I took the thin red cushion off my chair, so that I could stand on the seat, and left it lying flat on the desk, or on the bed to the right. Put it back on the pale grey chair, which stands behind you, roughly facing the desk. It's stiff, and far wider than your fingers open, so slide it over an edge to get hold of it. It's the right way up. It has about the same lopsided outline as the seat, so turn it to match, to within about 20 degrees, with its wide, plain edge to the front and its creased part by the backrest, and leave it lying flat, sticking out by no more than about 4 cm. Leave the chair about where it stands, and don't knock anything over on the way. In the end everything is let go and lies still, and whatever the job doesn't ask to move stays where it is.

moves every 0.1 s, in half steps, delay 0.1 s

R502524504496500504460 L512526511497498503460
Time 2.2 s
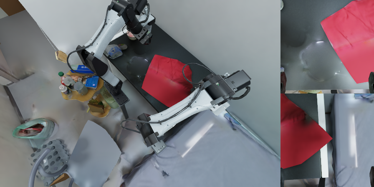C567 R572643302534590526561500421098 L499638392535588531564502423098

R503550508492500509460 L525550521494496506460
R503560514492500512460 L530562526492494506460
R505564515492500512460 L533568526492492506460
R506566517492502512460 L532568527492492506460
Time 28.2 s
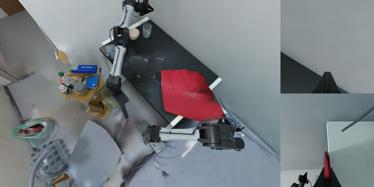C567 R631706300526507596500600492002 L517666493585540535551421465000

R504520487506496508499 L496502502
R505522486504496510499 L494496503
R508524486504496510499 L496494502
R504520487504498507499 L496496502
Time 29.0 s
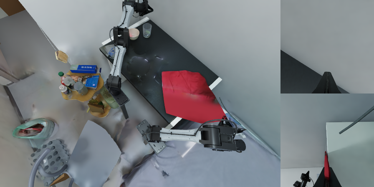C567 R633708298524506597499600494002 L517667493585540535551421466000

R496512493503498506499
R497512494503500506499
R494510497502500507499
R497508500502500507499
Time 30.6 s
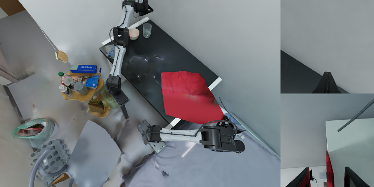C567 R632709297523505597495600496040 L517667493585540535551421466000

R503498500498502493540
R503498500498502493528
R500502500499502499513
hold
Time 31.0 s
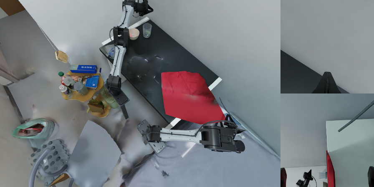C567 R632709297523505597496600496096 L517667493585540535551421466000

hold
hold
hold
R489500497
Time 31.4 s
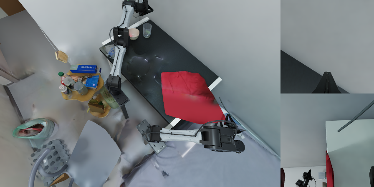C567 R632709297523505597496600496097 L517667493585540535551421466000

R476498496496502502500
R460490493494502500500
R454466490490504488500
R449444487485504475500
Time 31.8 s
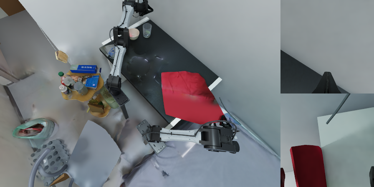C567 R626715297524509597483598496097 L517667493585540535551421466000

R439442486484504474500
R430450489482502472500
R428456492482502472500
R428460500482502472500
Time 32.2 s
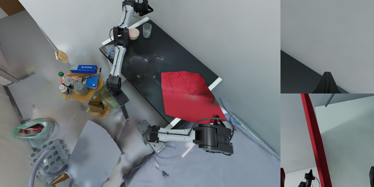C567 R613711295526515595481598490097 L517667493585540535551421466000

R428462506481504476500
R427464513484504485500
R425466517484506491500
R433470522486506492500
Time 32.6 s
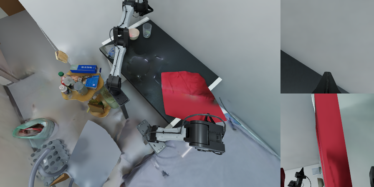C567 R598707296529522593486597481097 L517667493585540535551421466000

R437472526486504495500
R450478524489504500500
R462480519492504500500
R482484513
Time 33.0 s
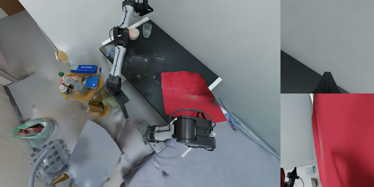C567 R587705300532529590488596474097 L517667493585540535551421466000

R495484509
R500486506
R503484506
R500484506
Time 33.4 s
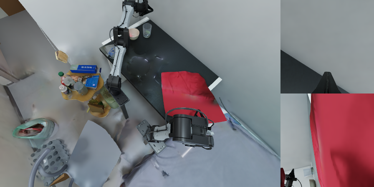C567 R585705300533531589487595472097 L517667493585540535551421466000

R500484506
R500486506
R499492504
R500494503
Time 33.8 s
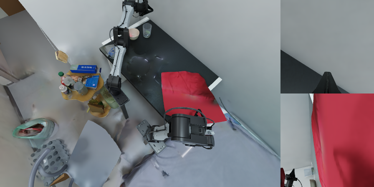C567 R585703301533530589487595472097 L517667493585540535551421466000

hold
hold
hold
hold
R500484503501498499460
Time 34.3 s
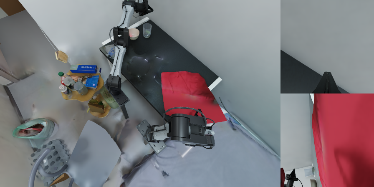C567 R585703301533530589487595473097 L517667493585540535551421466000

R500470503501498499460
R502460504501498499460
R507454504500498497460
R511454505500498497460
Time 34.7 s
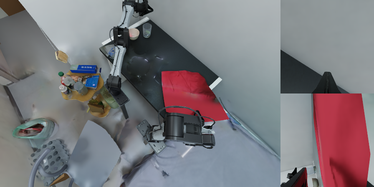C567 R584700301533530590486595473046 L517667493585540535551421466000

R517450505500500494473
R520448502501500493489
R516460501
R517458500
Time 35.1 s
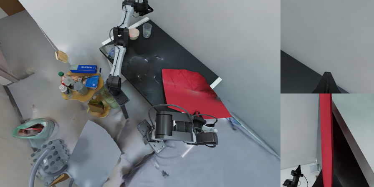C567 R584693303531529590487596474003 L517667493585540535551421466000

R520450502
R516430515500502494500
R508414530503500494498
R501402537506500494498
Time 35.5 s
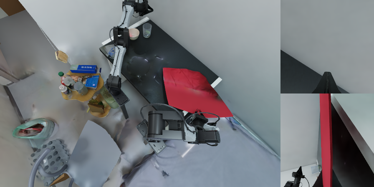C567 R584687304532531590487595472003 L517667493585540535551421466000

R501402537506502497498
R500404535507502501498
R500404535507504501498
R506430520506504500498
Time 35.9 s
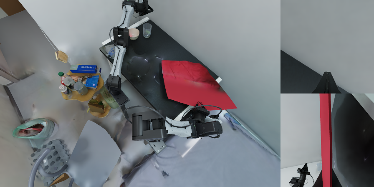C567 R581673311531528591490596474002 L517667493585540535551421466000

R512454508503506500498
R517476500501506501498
R517480500
R514478500
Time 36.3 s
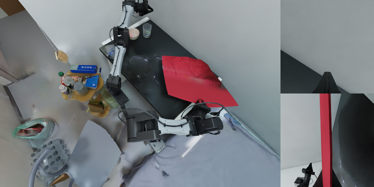C567 R580669313532527591488596475002 L517667493585540535551421466000

R514478500
R511480500
R508488500
R503496500
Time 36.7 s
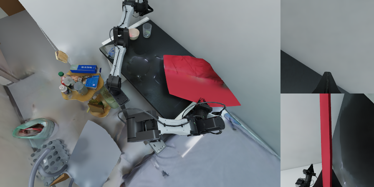C567 R581666313533526591489596476002 L517667493585540535551421466000

hold
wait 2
R496460521504492498498
R493420543507484498498
R481372570513472495498
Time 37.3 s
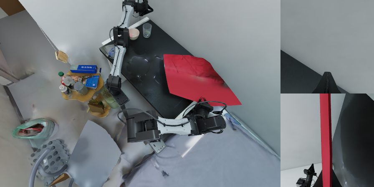C567 R582663315531526591489597476002 L517667493585540535551421466000

R468348583518464495498
R446346592521458498498
R432356595518454504498
R412380596514452511498
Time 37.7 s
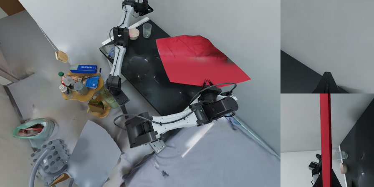C567 R576636329514516598501599484002 L517667493585540535551421466000

R402392597513450512498
R379416592510446512498
R366434588507444513498
R349460572505444513498
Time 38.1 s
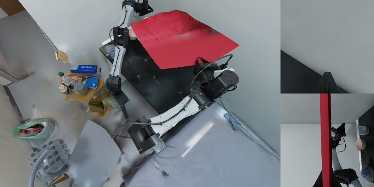C567 R557617346484507598503600493002 L517667493585540535551421466000

R339476559502444510498
R330490534500444508498
R325488516502446504498
R322488490503446503498
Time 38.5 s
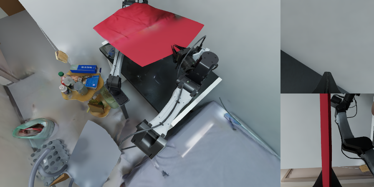C567 R527612356451504587501600495002 L517667493585540535551421466000

R318488471503446503498
R323494451503446503498
R329506439499446504498
R337518428494444503498
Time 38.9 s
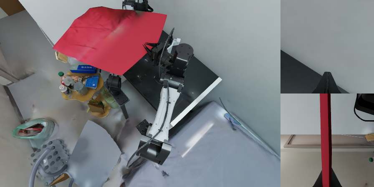C567 R494607351424501565501600499002 L517667493585540535551421466000

R342524422493442502498
R356530405493442499498
R367538390491442495498
R384544376494442492498
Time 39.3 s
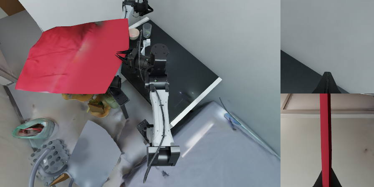C567 R465608335406502533501600498002 L517667493585540535551421466000

R392544370501440490498
R400558364505440489498
R404574362507440487498
R417600366509444484498
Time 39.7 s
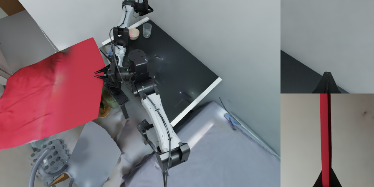C567 R445613311400507496507600495002 L517667493585540535551421466000

R427618373511448483498
R441646394515458481498
R450666411518464478498
R454688426518472475498
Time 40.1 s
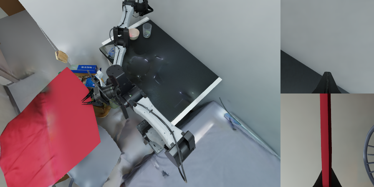C567 R433629287408516463516599502002 L517667493585540535551421466000

R456696433519474474498
R463702443519476477498
R470704450519478477498
R482710461518484478498
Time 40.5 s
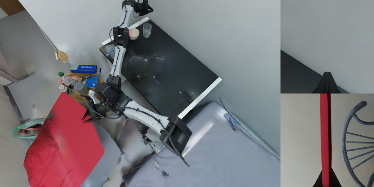C567 R425658274419530450527595513002 L517667493585540535551421466000

R492714468518486478498
R501716476515488478498
R508716480512488478498
R511712488508490483498
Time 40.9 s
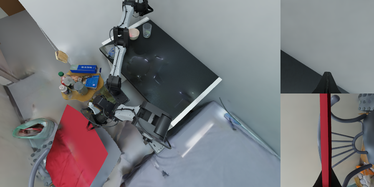C567 R420690270426541447534591523002 L517667493585540535551421466000

R515708493504492487498
R517700494501494490498
R522692494498496490498
R517658494496496493498
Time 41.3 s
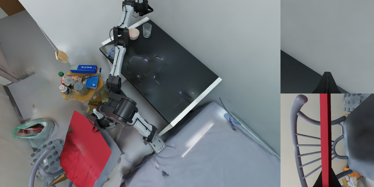C567 R418722271428545447536589527002 L517667493585540535551421466000

R507622498
R504590496
R505574491
R511564488
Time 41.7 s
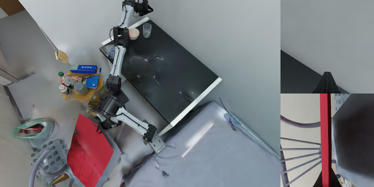C567 R416742271429545447537589527002 L517667493585540535551421466000

R514560485496498499498
R518542484494498497498
R522528482494496494498
R522514482494496494498
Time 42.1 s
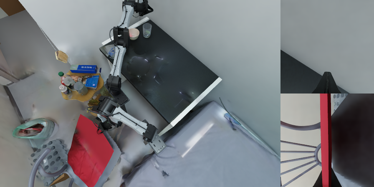C567 R415750272428544447535590527002 L517667493585540535551421466000

R521510484494496494498
R524512484494496494498
R524512484494496494498
R522512482494496494498
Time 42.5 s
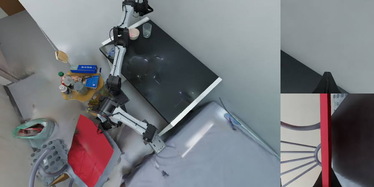C567 R414750272428544447535590527002 L517667493585540535551421466000

R521508484494496494498
R514504488
R510502493
R504500496
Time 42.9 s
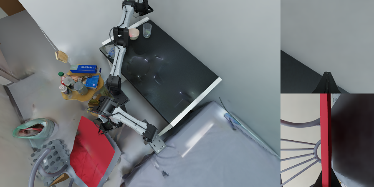C567 R417751270429544445536590525002 L517667493585540535551421466000

R503500497
hold
hold
hold
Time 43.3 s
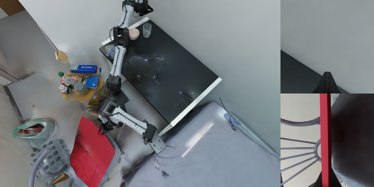C567 R417751270430544444537590525002 L517667493585540535551421466000

hold
R506524497503502500540
R510550496506504497540
R515574495504506493540
R510578501507508493540
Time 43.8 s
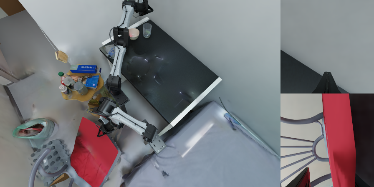C567 R419755268431544443537590525045 L517667493585540535551421466000

R502578510513508493534
R498578514515510490515
R493572519518508490500
R492568520519508488500
